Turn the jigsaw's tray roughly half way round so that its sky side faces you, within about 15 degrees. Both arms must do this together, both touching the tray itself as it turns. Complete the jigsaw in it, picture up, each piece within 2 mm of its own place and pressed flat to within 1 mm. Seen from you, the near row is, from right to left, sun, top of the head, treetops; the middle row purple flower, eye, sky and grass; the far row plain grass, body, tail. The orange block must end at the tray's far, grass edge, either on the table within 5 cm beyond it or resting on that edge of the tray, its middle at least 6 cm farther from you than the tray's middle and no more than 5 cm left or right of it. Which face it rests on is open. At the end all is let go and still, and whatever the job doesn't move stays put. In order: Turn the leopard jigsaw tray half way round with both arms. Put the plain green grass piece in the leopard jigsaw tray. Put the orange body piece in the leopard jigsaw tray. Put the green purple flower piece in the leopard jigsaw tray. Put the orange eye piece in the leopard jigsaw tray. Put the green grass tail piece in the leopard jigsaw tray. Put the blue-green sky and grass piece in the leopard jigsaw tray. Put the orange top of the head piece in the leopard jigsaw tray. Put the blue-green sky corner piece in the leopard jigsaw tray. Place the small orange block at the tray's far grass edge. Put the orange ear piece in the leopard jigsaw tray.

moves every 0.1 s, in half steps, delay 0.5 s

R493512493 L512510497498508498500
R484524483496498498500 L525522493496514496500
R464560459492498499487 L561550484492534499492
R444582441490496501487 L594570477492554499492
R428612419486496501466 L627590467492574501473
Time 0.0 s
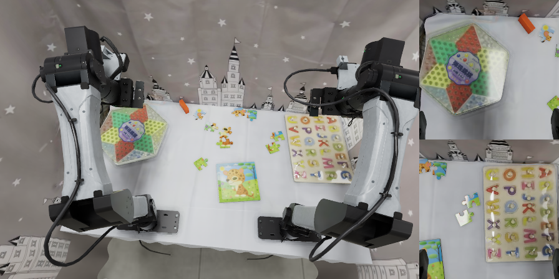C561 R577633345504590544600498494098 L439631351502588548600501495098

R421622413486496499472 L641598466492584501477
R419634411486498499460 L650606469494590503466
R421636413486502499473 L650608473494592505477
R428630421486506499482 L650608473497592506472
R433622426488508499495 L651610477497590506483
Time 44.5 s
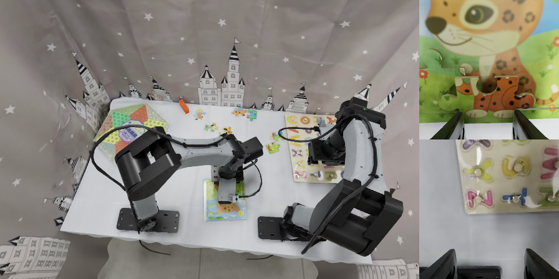C561 R583675321502600498600498495054 L506703317500600499400499498038

hold
hold
hold
hold
L500500500500500500518
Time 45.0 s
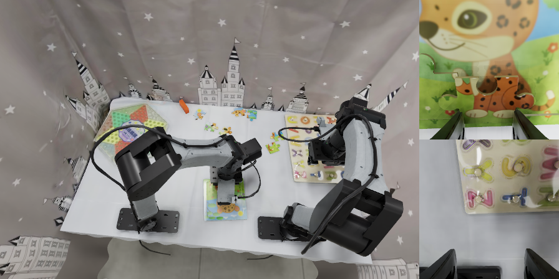C561 R583675321502600498600498495054 L505704316498600499400498496038

L500500500500500500518
L500498500502500500510
hold
hold
hold
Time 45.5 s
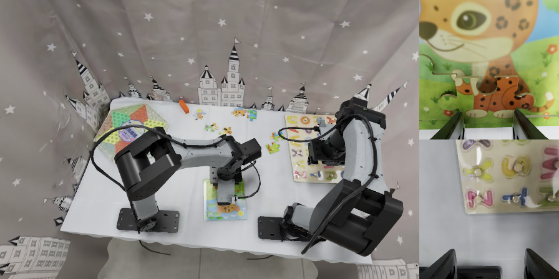C561 R583675321502600498600498495054 L505704316498600499400498496045

hold
hold
hold
hold
hold
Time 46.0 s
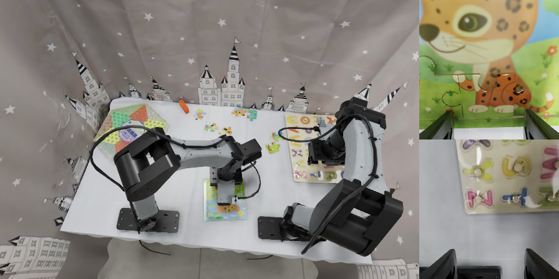C561 R583675321502600498600498495054 L505704315499600499400499496055

hold
L498486504500496502500
L498468504500492500500
L496448518500458500500
L493430535500424500500
L483442572500386500500
L468462600496362502500
L457484619494348505500
L458498625492344505500
L462508624492344505500
L462510626492342503500
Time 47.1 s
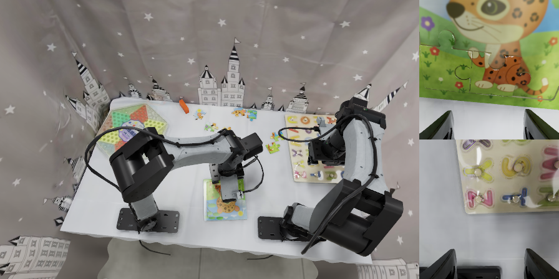C561 R583675321502600498600498495054 L506696320501600501405501469055

L464508628494340503500
L464508630494340503500
L469514612494346501500
L471518593492352501500
L479528552492366503500
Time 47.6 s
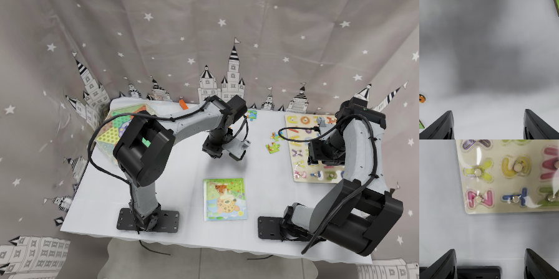C561 R583675321502600498600498495054 L499693344501600501473501404055

L491534527492380503500
L495538507492398503500
L496536504494412501500
L498534504496430500500
L498536504496442500500
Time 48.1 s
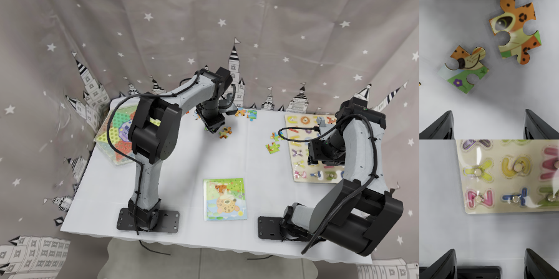C561 R583675321502600498600498495054 L496694367501600502562501422055

L500534504496458500500
L498532504496468500500
L498530504496478502500
L498528502496486502500
L498526502496492502500
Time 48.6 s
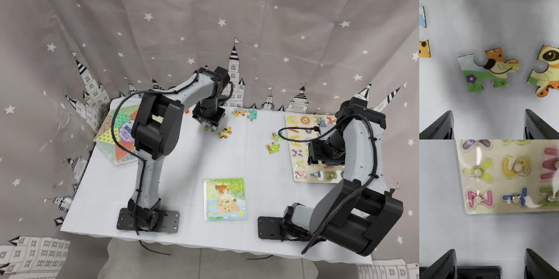C561 R583675321502600498600498495054 L497697368500600501593500462055

L498526502496494502500
L496526502
L496526502
L496522502
L498514500
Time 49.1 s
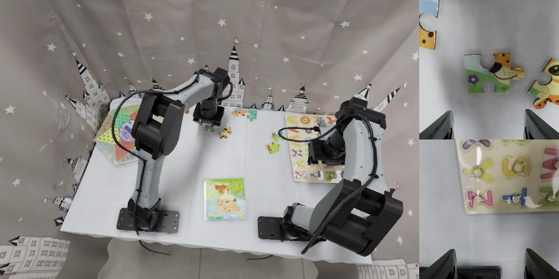C561 R583675321502600498600498495054 L497697368500600501597500475055

L500504502
hold
hold
L500506502
L502512504
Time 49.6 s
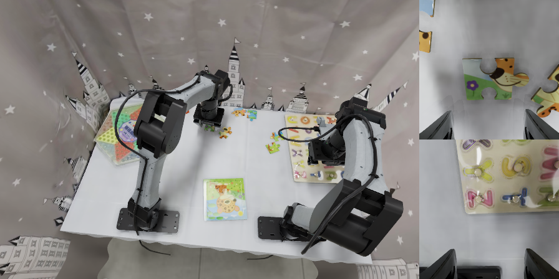C561 R583675321502600498600498495054 L497701368499600499597501477055

L502520504
L500524504
L500522502
L500518502
L500514502
L500512500
L500510500
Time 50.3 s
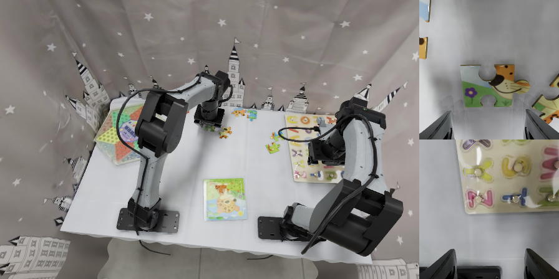C561 R583675321502600498600498495054 L497703369499600499597501477055

L498508498
L498506500
L498504498
L498504498
L498504498
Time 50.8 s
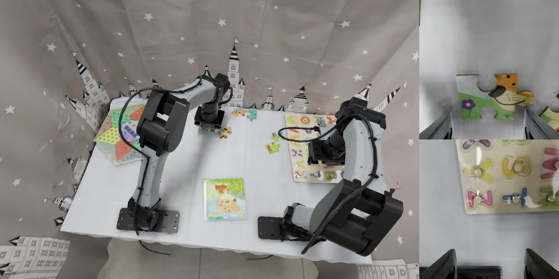C561 R583675321502600498600498495054 L497705369499600500597500477055

hold
hold
hold
L500502500500502500481
L500502500498502500481
L498502498498502500490
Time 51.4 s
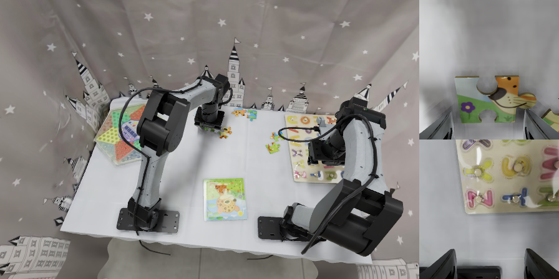C561 R583675321502600498600498495054 L497706369499600500597500477055

hold
hold
hold
L500484498500504500500
L500468496500508500500
L506442479500542500500
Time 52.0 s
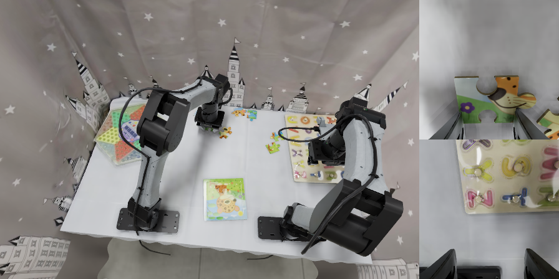C561 R583675321502600498600498495054 L498706369500600499597500476039

L515416466500576500500
L537416430502614498500
L558416398505640493500
L573434366507656491500
L572454354503662494500
L571468360505662493500
L572472368505662491500
L574472368505662489500
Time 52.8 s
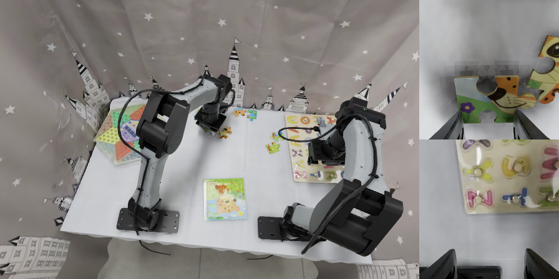C561 R583675321502600498600498495054 L500700359498600496578499437039

L578470370505660487500
L567476383505654487500
L554482396503646488500
L529490431503630488500
L514498456503616488500
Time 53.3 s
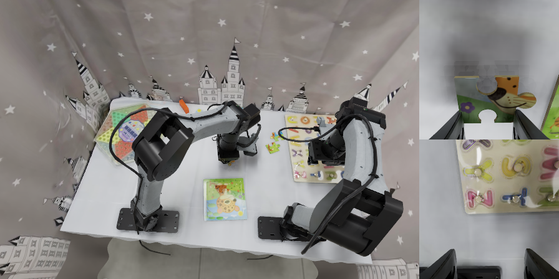C561 R583675321502600498600498495054 L510697328494600495487494401039

L504500476503598488500
L505496485503586486500
L509490489503570486500
L513486489503560486500
L513482491503544488500
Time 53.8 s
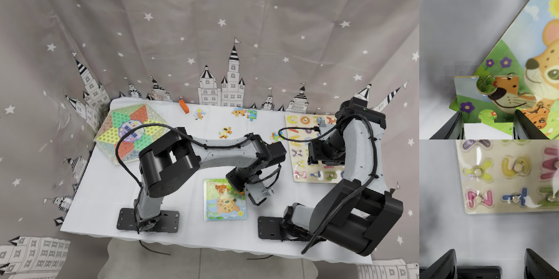C561 R583675321502600498600498495054 L517700309493600497415492448039

L511482491503534488500
L509478493503524488500
L507478493503516490500
L510474495503510490500
L510476495503508492500
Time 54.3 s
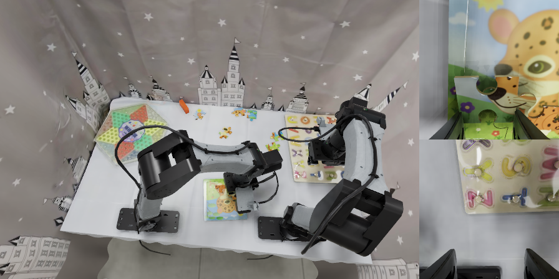C561 R583675321502600498600498495054 L515704309493600498401493486039

L510476495503506492500
L508474495503506492500
L508478495501504492500
L504486498
hold
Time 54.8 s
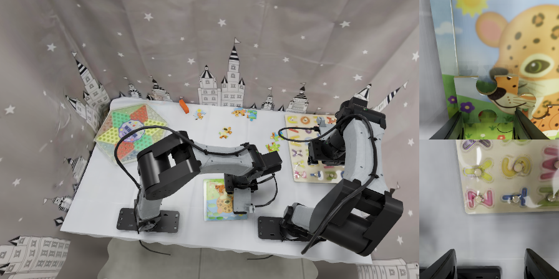C561 R583675321502600498600498495054 L516704309494600498400494494039

L498502498
hold
hold
hold
hold
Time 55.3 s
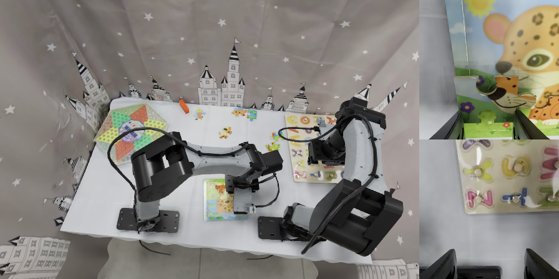C561 R583675321502600498600498495054 L517701308499600500400499497039

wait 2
L497508494
L495512492
L493516491500498500500
L497514490
L501512490
L505508491
L508504495502496496500
L508500497502494496500
L508498499502494496500
L508498499502496496500
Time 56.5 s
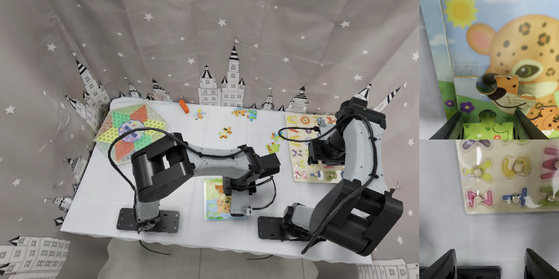C561 R583675321502600498600498495054 L514704307496600499400496498039

L508498499
L506498499
L506498499
L504496500
L504496502
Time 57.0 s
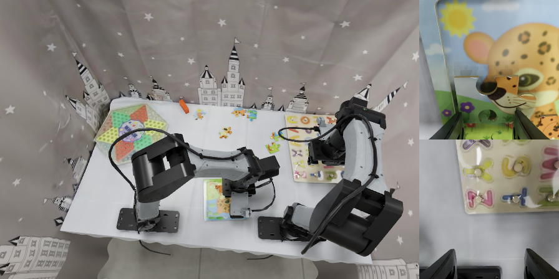C561 R583675321502600498600498495054 L514705306496600499400496497039

L502498502
hold
hold
hold
hold
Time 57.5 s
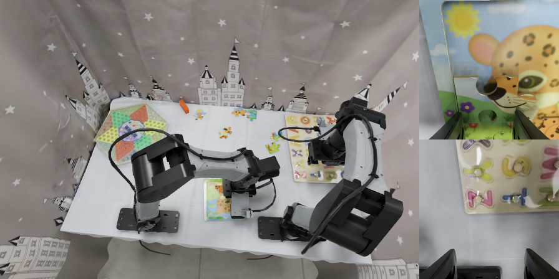C561 R583675321502600498600498495054 L515705306498600500400498496039

hold
L502496502
L508492503
L508492503
L508492503
L500498500
L494504499
L494504499
L494504499
L494504499
